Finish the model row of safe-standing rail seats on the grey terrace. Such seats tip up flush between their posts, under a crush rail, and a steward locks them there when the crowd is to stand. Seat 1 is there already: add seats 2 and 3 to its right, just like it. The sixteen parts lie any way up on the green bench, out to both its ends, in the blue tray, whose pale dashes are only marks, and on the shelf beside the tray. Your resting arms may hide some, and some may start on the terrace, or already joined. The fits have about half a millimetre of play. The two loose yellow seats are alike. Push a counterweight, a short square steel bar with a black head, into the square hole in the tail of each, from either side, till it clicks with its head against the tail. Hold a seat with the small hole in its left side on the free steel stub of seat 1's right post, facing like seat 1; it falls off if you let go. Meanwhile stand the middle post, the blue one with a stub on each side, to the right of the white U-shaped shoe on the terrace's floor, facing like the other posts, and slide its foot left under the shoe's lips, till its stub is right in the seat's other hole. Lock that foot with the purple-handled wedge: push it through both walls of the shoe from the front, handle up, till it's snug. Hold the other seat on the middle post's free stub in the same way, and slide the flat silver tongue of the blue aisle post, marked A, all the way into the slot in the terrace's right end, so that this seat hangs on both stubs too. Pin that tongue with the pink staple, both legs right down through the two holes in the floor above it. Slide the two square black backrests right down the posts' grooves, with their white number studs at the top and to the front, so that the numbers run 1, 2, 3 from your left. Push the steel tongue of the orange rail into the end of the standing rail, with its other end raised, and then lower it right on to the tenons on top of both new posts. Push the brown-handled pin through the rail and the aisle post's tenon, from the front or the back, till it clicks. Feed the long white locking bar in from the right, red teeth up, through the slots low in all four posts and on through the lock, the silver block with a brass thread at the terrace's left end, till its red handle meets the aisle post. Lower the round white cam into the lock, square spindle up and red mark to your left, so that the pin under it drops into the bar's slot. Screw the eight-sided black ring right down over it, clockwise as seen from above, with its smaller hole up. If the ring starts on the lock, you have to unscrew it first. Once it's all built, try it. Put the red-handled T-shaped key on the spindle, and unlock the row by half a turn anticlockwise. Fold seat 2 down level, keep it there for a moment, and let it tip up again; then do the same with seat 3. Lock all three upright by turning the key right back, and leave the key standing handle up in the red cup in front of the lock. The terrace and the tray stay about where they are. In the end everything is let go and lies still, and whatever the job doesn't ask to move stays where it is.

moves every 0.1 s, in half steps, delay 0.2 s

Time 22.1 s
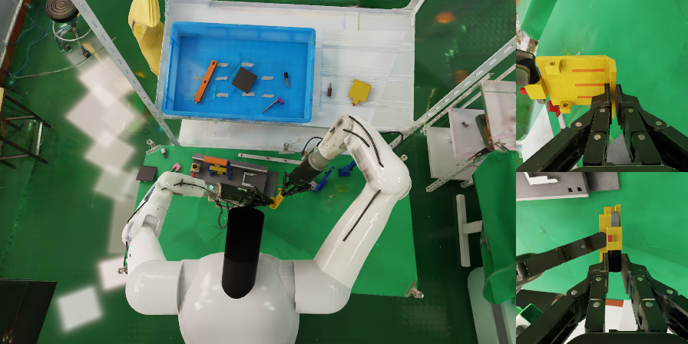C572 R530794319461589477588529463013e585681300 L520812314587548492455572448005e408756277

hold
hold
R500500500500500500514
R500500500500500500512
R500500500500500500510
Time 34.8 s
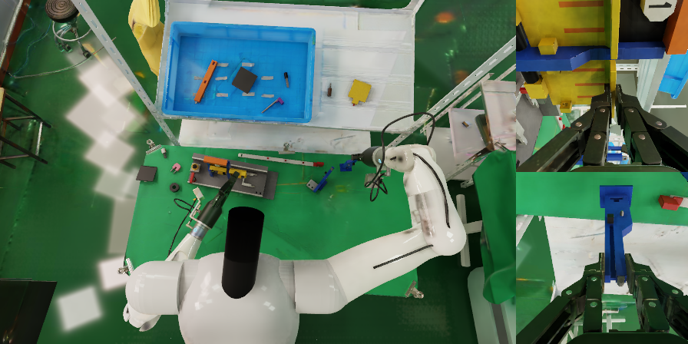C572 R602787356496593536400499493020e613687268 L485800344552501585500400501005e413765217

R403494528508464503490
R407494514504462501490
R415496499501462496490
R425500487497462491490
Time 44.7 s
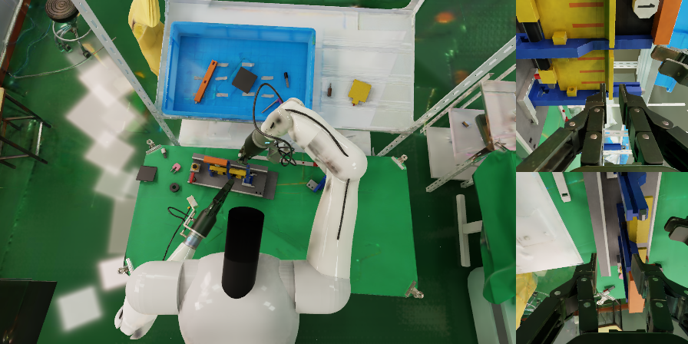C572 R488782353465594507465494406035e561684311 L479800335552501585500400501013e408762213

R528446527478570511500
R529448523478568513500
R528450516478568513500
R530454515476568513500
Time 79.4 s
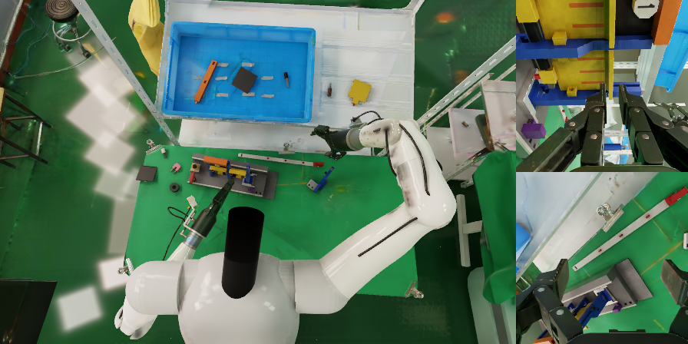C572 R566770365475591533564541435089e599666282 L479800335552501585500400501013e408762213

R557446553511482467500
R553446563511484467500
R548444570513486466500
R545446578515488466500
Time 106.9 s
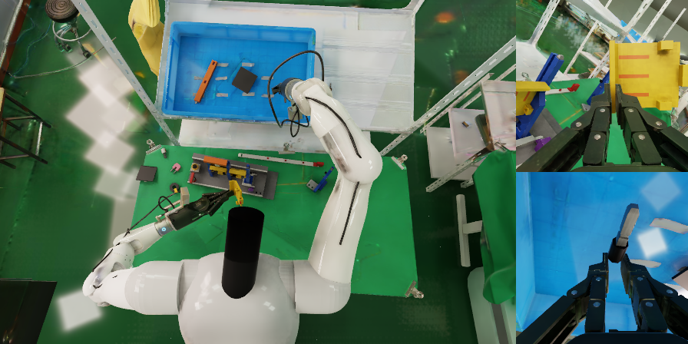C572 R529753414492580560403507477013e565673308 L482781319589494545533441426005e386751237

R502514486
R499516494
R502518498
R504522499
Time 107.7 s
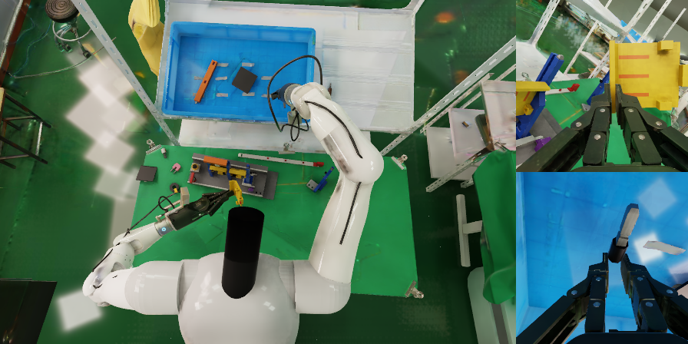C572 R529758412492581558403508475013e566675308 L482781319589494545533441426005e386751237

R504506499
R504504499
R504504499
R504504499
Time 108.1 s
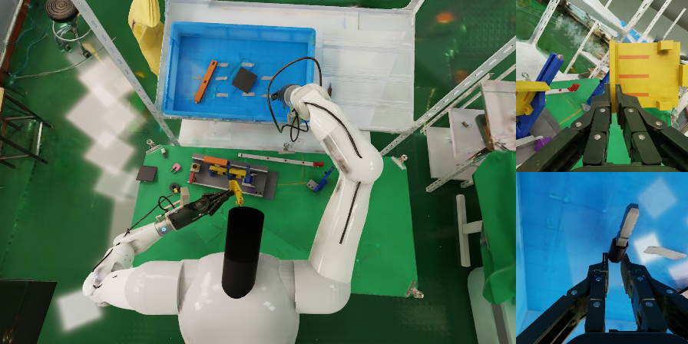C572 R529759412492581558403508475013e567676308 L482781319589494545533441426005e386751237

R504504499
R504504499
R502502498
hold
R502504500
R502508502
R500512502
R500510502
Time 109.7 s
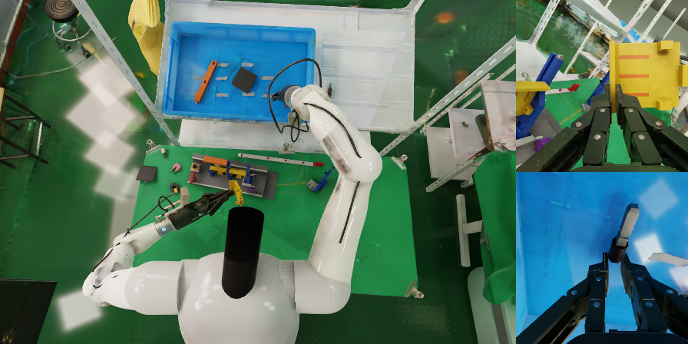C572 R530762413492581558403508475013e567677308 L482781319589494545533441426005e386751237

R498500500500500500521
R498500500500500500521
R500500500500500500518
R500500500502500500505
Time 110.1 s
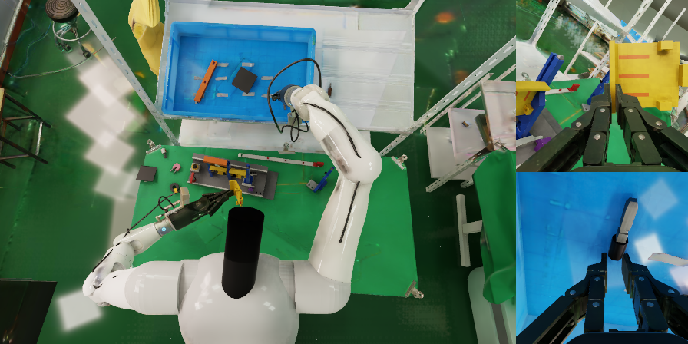C572 R530762413492581558403508475029e567677308 L482781319589494545533441426005e386751237

hold
hold
hold
hold
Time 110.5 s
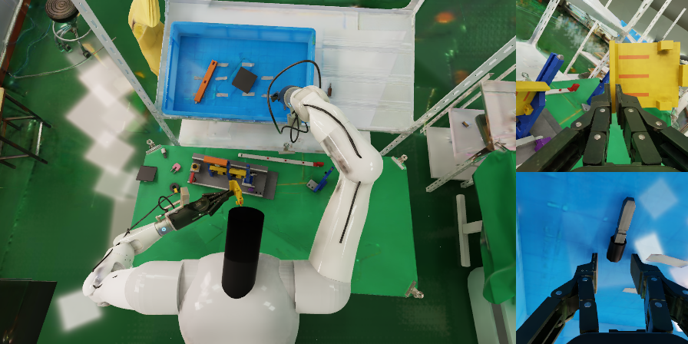C572 R529762413492581558403508475033e567677308 L482781319589494545533441426005e386751237

hold
R501498494498508502500
R500496488496514501500
R498494486496514501500
R498494486496514501500
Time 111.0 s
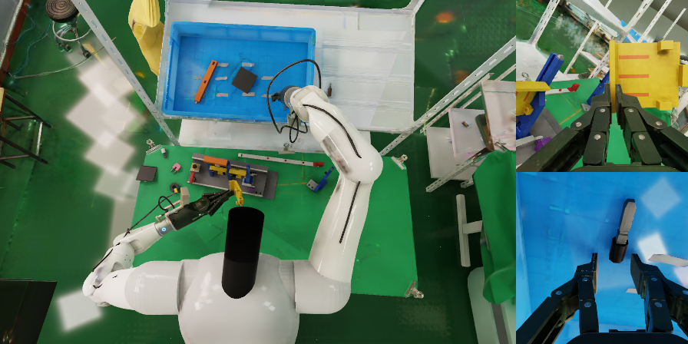C572 R530762412495582557402507481033e566676308 L482781319589494545533441426005e386751237

R501496490498510500500
R499496492498510500500
R502494488498514502500
R497494491498510502500
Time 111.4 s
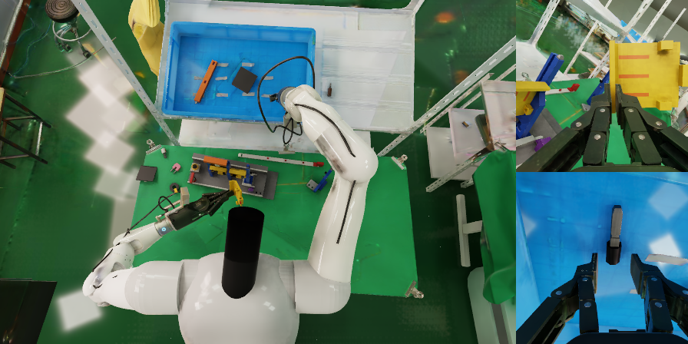C572 R530761409499583556401506490033e563674309 L482781319589494545533441426005e386751237

R497496495
R498500498
hold
hold
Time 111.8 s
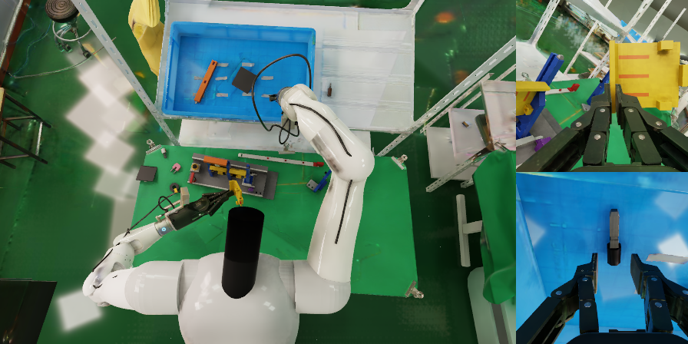C572 R530761408501584555400505494033e561673309 L482781319589494545533441426005e386751237

R498504500500498500495
R500508500500496500495
R502512500
R502514500
R502508500
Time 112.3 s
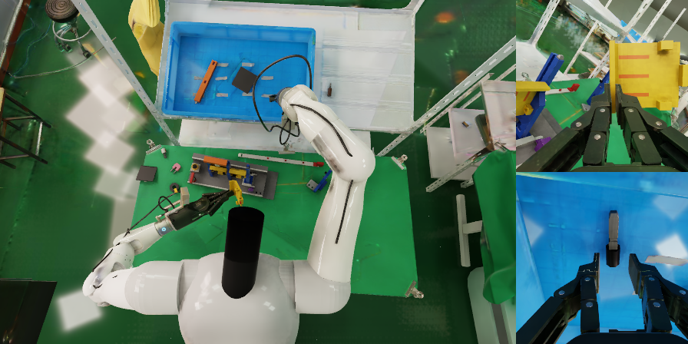C572 R530762408500584555400505493029e561674309 L482781319589494545533441426005e386751237

R502504500
hold
hold
R502500500500498498471
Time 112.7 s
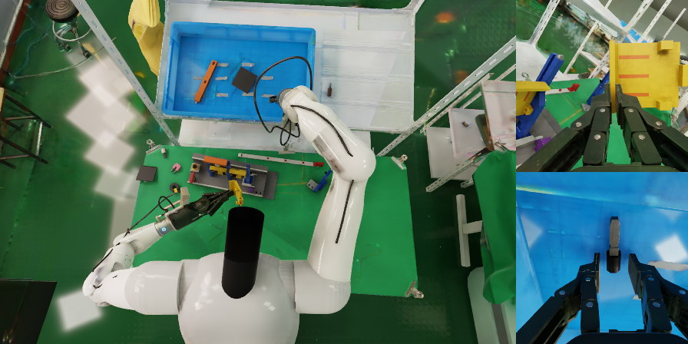C572 R530763408500584555400505493029e562674309 L482781319589494545533441426005e386751237

R502500500500498498471
R500500500500500500483
R500500500500500500488
R500500500500500500487
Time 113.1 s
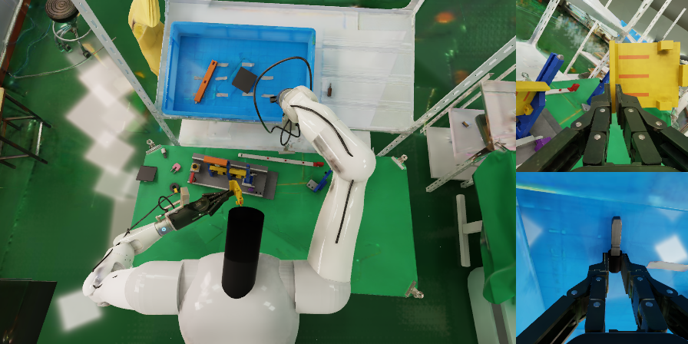C572 R530763408500584555400505492013e562674309 L482781319589494545533441426005e386751237

R500500500500500500487
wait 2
R500496498
R500490498
R499468494
R497448493
R495440493
R494444489
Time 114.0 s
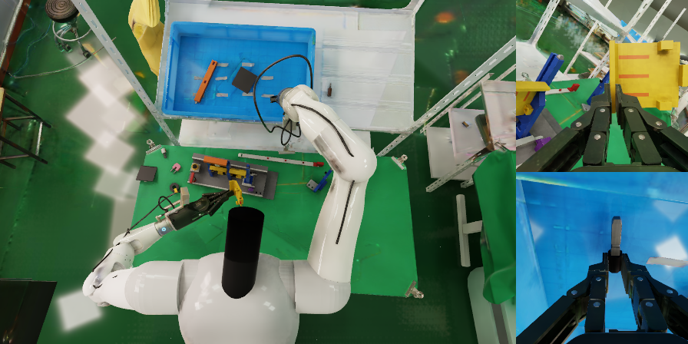C572 R531759407500584555400506492013e562672308 L482781319589494545533441426005e386751237

R495468493
R496488499
hold
hold
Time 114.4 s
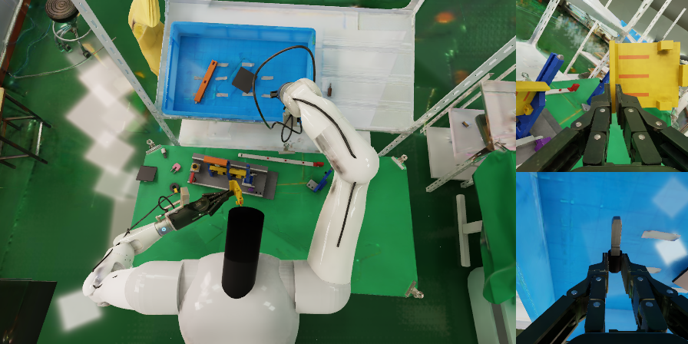C572 R530751406500584555400505492013e561668307 L482781319589494545533441426005e386751237

hold
R497510479495498507490 L513502510486508500496
R498522459489498517490 L527504520473518502496
R516512474490508527490 L530502529473522506496
R527494496493516533490 L530502527473522508496
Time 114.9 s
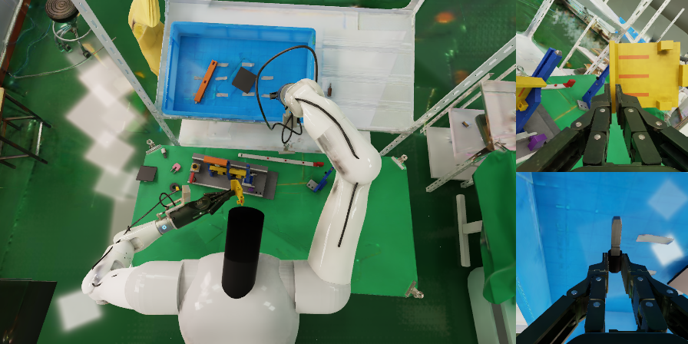C572 R530753402495585552400500491013e565668306 L484782321592498540528433431005e385749242

R529468496495522534490 L533500525470520510496
R523456481495524534490 L533498523470518510496
R510454461491522531490 L533496521470516512496
R504462444487520530490 L535494519470514514496
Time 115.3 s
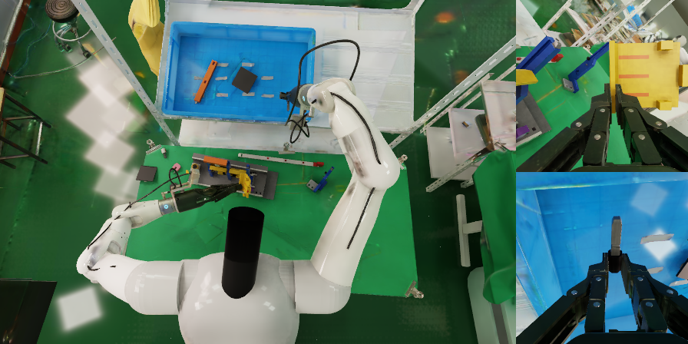C572 R534750400483585549402479503013e574670303 L491782325596508527523421443005e382744255

R490480420483516530490 L537490520472512514496
R484494403479514529490 L538490518472512514496
R486518395477510521490 L544490517471512516496
R490532393476504513490 L546492517471510518496
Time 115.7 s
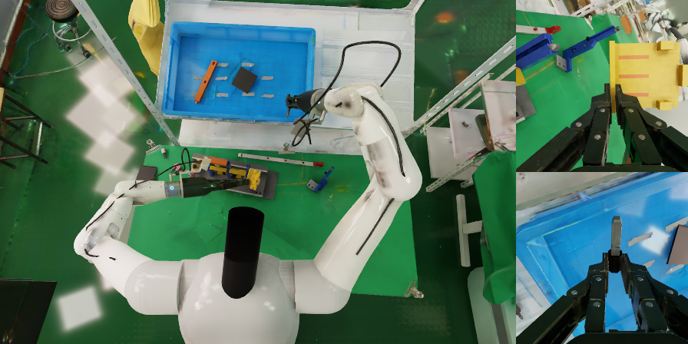C572 R533744387471585543411460520013e584669296 L498781329597522514526411462005e383737270

R515556415481500503490 L548494519473506520496
R539576439488498498490 L550496520472504522496
R565580485494502501490 L555498522474500524496
R577572524495506505490 L559498527476498527496
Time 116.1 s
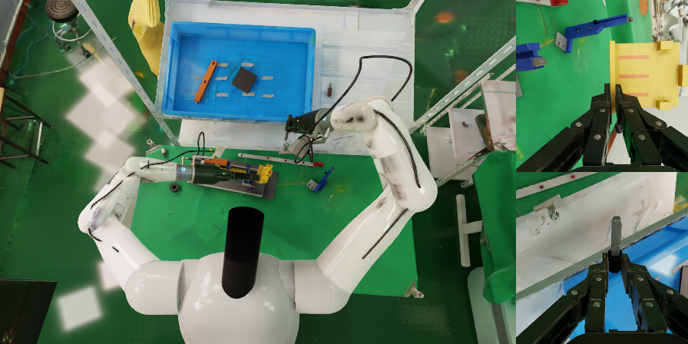C572 R535755366466589530414458528013e593674291 L508779332592538501538409485005e389726287

R551548524491514519490 L561494523480496527496
R513526506485518530490 L562492521480494527496
R502514486491510521490 L550494520489498517496
R506514473497504506490 L539496522
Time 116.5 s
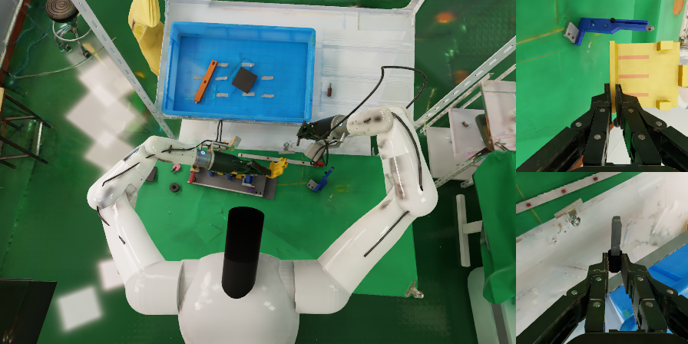C572 R545765369460587528420452535013e598681289 L518779336585553496553415503005e398716300

R506510473 L526504516
R510510477 L525502512
R509508483 L517500509
R506506489 L513500506
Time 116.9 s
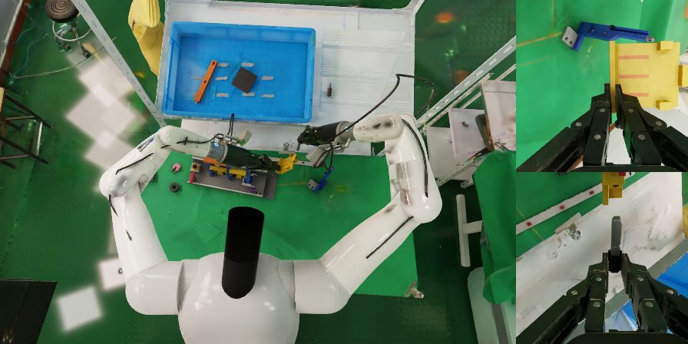C572 R545768364456586527423448539013e602685286 L526779341582557495557418506005e408712307

R505504497 L505500505
R504502499
hold
hold
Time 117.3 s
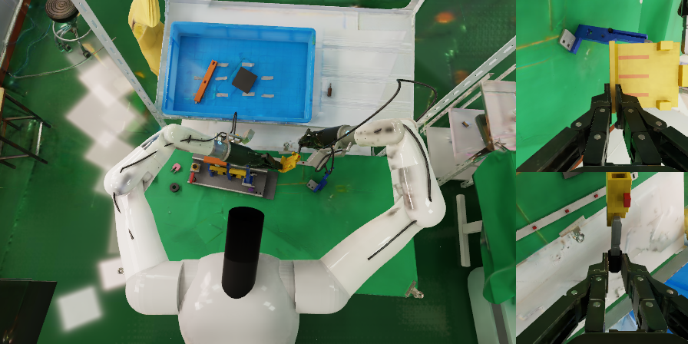C572 R546769362456586527424448539013e604685284 L528779341582557495557418506005e410712308

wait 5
R499500496500500502490
R495500493
R493500491497500504490
R491498491
R495500493
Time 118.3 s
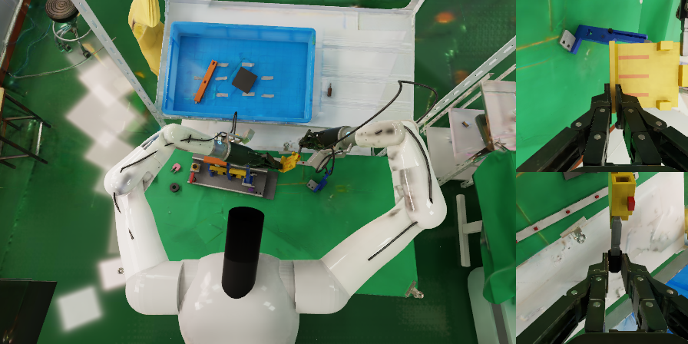C572 R546769361455585527424448539013e604686283 L528779342582557495557418505005e410712308

R496498497
hold
hold
hold
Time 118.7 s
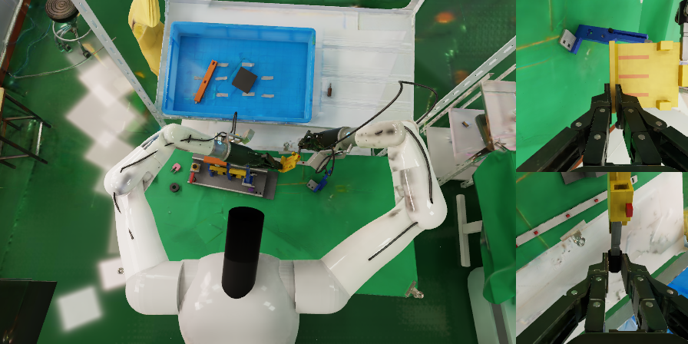C572 R545769360455585526425448540013e604686283 L528779341582557495557418505005e410712308

hold
hold
hold
hold
R500498500498498502490
R502496500496496501490
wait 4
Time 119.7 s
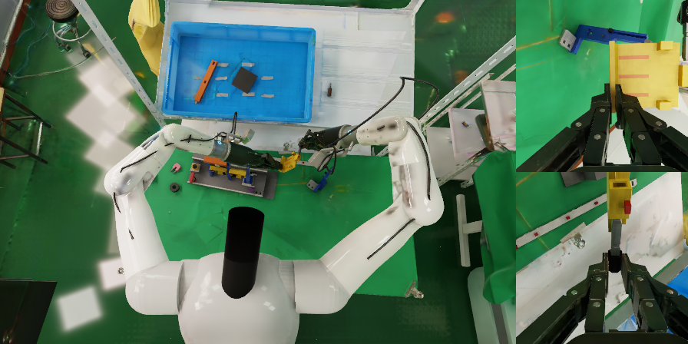C572 R546769360454585524424448539013e603685285 L528779341582557495557418505005e410712308

R500498500
R501498496
R501498496
R501498496
R499498494
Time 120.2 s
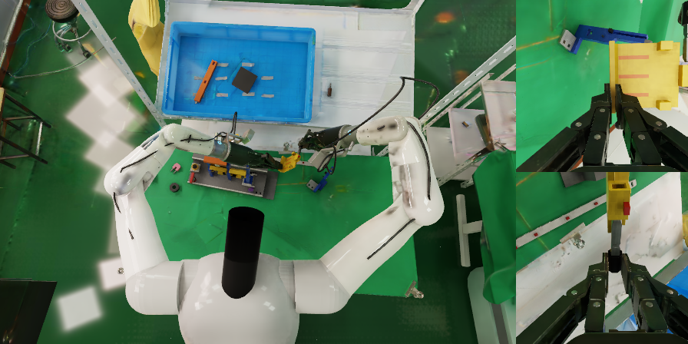C572 R546768360454585524424448539013e603685285 L528779342582557495557418505005e410712308

R500498490
R500496490
R498496488e505486491
R496496487e503484490
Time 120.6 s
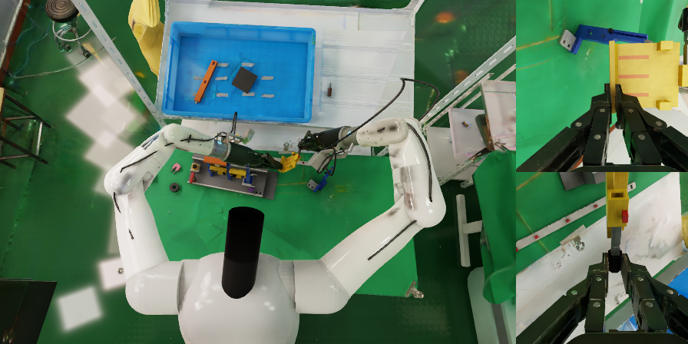C572 R545768358454585524424448539013e604685283 L528779342582557495557418505005e410712308

R496496487
R498496488
R496496487
R496496487
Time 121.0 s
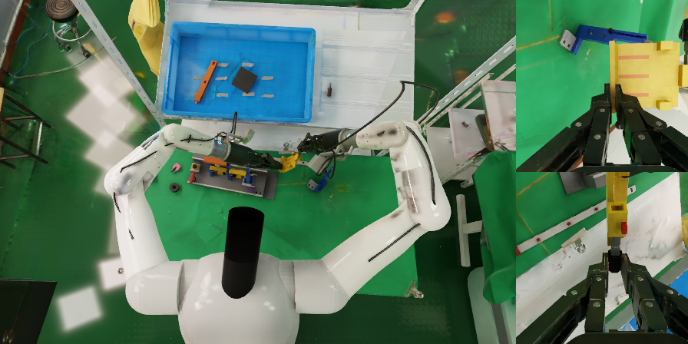C572 R544767356454585524424448539013e605683281 L528779342582557495557418505005e410712308

R498496490
R496496489
R496496487
R496496487
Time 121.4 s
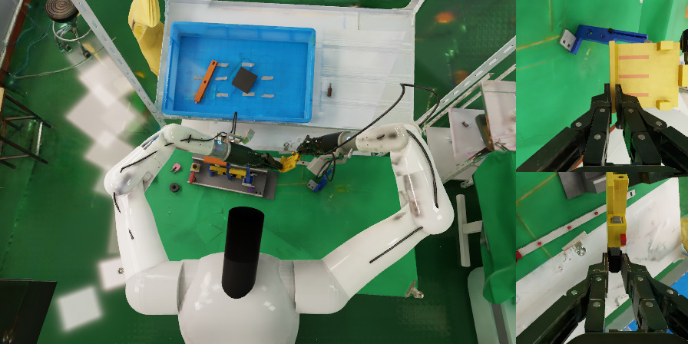C572 R544766354454585524424448539014e606683279 L528779342582557495557418505005e410712308

R496496489
R496496487
R496496489
R497498493
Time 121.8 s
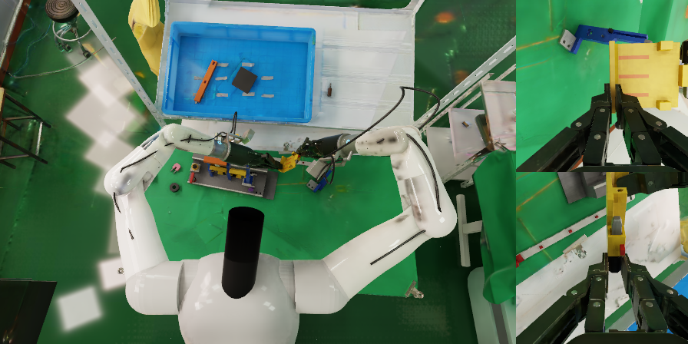C572 R543766351454585524424448539014e607683278 L528779341582557495557418505005e410712308

R500500500
hold
hold
hold
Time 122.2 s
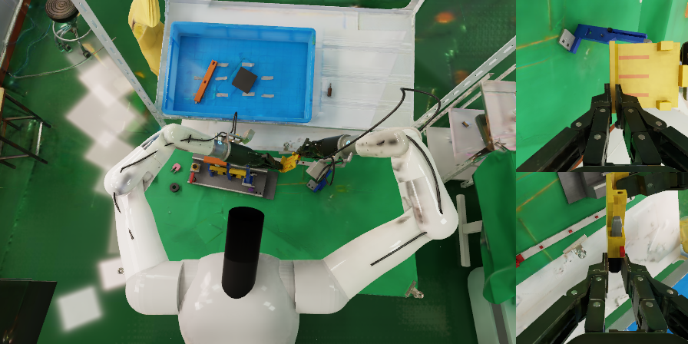C572 R543765351454585524424448539014e608682277 L528778341582557495557418505005e410712308

hold
R498502498500500500514
R498500498500500500512
R500500498500500500509
R504502501
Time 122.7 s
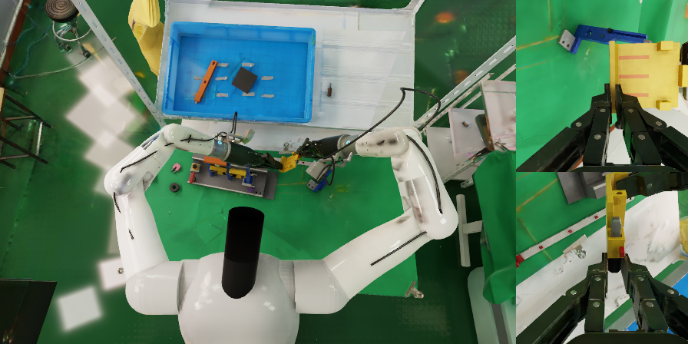C572 R542765351453585524424448539023e608682277 L528779342582557495557418505005e410712308

hold
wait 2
R504494499
R507488497
R511478496
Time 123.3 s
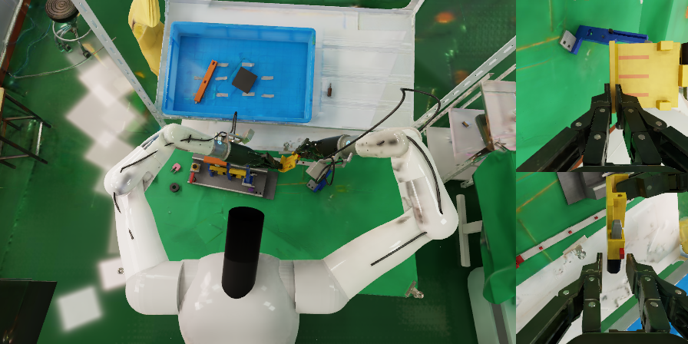C572 R543765350454585524424448539024e608682276 L528779342582557495557418505005e410712308

R513470494
R515468492
R515468492
R509480495
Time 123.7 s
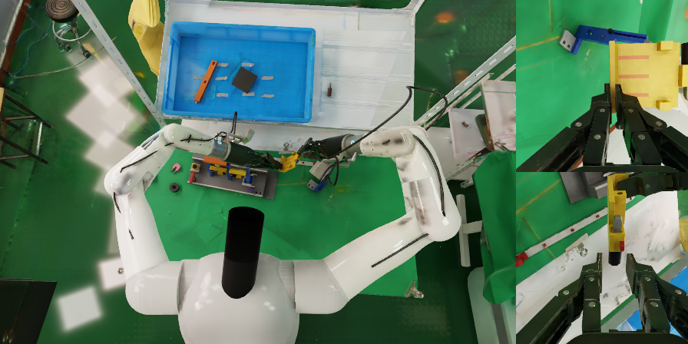C572 R546760349454585524424448539024e608681276 L528779342582557495557418505005e410712308

R500490500
hold
hold
hold
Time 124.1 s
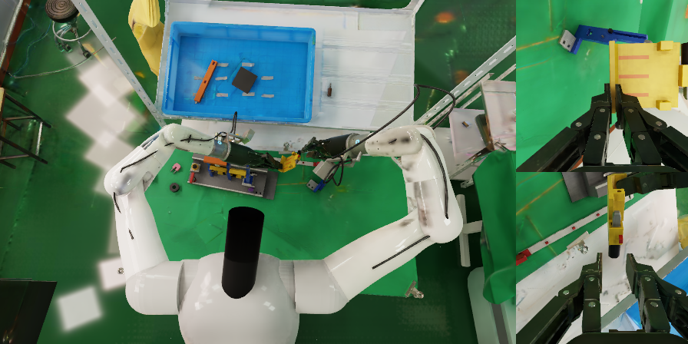C572 R547758349454585524424448539024e609680274 L528779342582557495557418505005e409713307

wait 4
R513508494493514507530 L498494488481488489496
R526514488488526512530 L494488475463478478496
R537520483483532516520 L486486472453474475496
R535520483483532516505 L486478474451474474496
R537520481483534516500 L486470472451476474496
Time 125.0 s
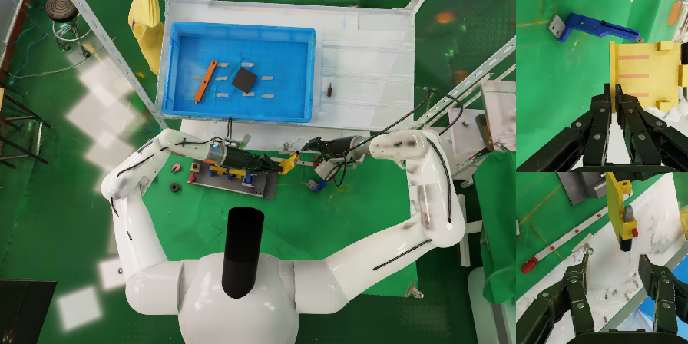C572 R551759347451583525435446553053e611682271 L527777337589545494545416529005e405718303

R537518479483534516500 L486466474451478474496
R536516477483532516500 L489462478451480474496
R536514479485532516500 L491460480451480474496
R536510479485532516500 L490458484453480475496
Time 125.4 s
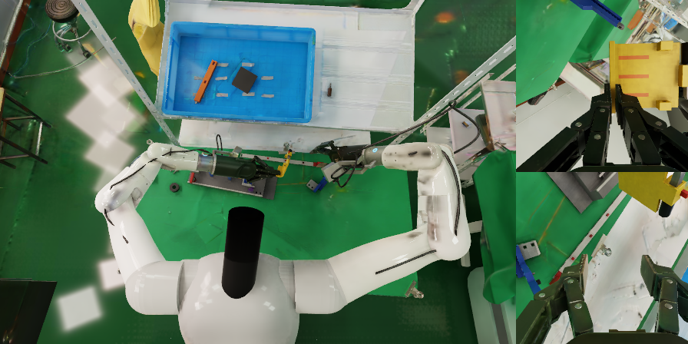C572 R558762343448581528457447573053e615685263 L525770332596527496523426564005e397727295

R536508479485532516500 L489458490454480473496
R533508481485532516500 L488460498452482472496
R535512481483534516500 L490464500452482472496
R535514485483534516500 L489468504454482473496
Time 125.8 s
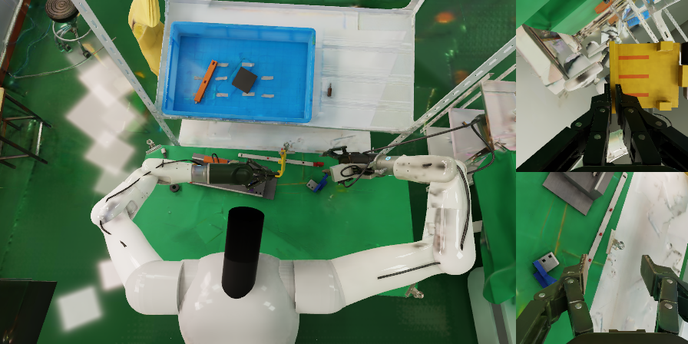C572 R565764339446578532481452586053e617688255 L523761329600507504501451587005e393735286

R535516485485532516500 L489478506452482472496
R532524487483532516500 L488488512452482472496
R534534489482534513500 L488496514452482472496
R533540493482534513500 L487508516451482474496
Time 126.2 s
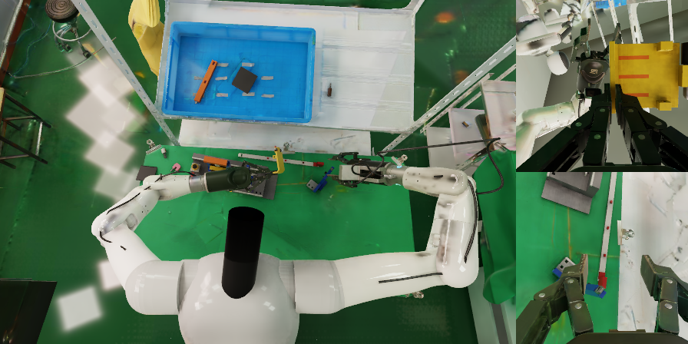C572 R570766337445575535504460592053e619690249 L522756330599493515484481597005e391741278

R534542491482534513500 L490516513451484474496
R531548495482532511500 L492524511450482472496
R531554499482530511500 L492532511450482472496
R528558502484530512500 L495540509449482474496
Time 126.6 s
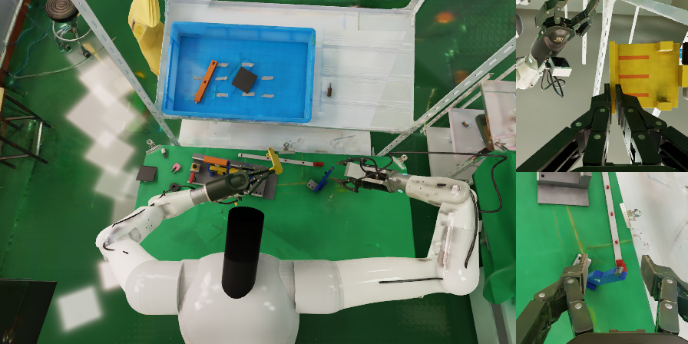C572 R577775335447575539533475591053e619692245 L519759333592482534471524593005e393751266

R526560502484530510500 L494542511451482474496
R520560503485526508500 L495544507452482472496
R515560506487520506500 L495546509452482472496
R511562508489518506500 L496544512452482471496
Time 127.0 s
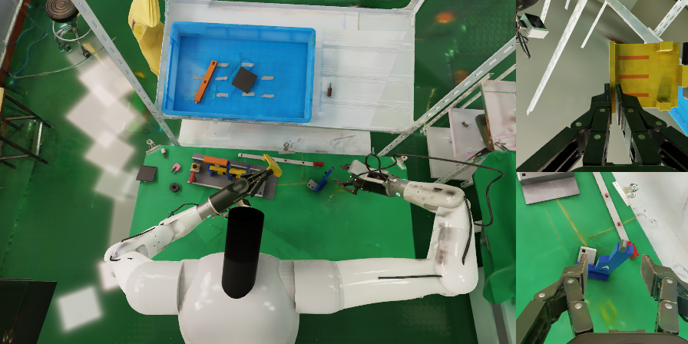C572 R583786336450576542552488584053e619693245 L517768335583481552467560573005e397759254

R507562505491518507500 L496542514454480471496
R502564502491514505500 L494542515454480469496
R497564504491510503500 L491542519454480469496
R493552503494506501500 L488544525456480467496
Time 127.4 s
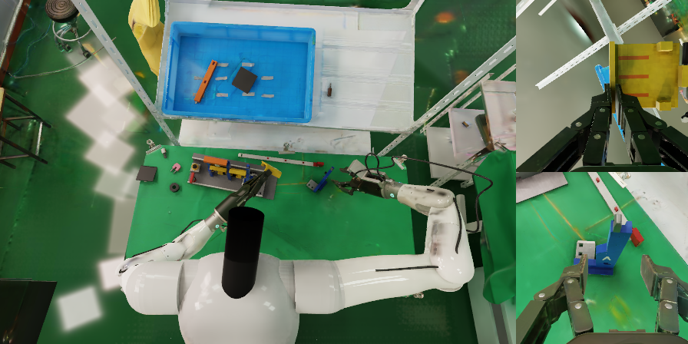C572 R584799338451576543562496578053e619695249 L516777338571486569475586544005e405765242

R494544501496504501500 L488546526456480467496
R492532501 L486556528458478469496
R492526499 L486560528458478469496e557516454
R492520499 L475552504474486482496
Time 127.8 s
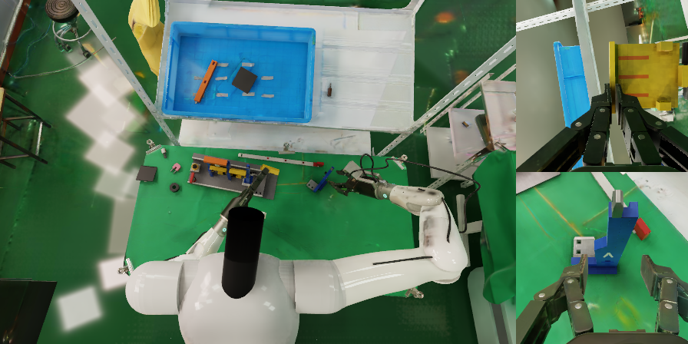C572 R583807339452577542565499576053e618697253 L514786343559493580490598516005e412768234

R490520499 L465540481493496495496
R490518499 L461532476
R492518499 L469526477
R494514497 L478514485
